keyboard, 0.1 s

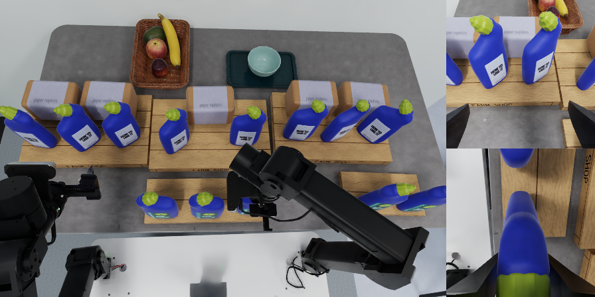R 128 728 159, -3 100 2, -2 -3 100, 35. L -300 639 194, -2 62 78, 100 1 2, 87. Camera 932, 5 93 37, 100 -6 0

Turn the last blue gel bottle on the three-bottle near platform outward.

R> x35
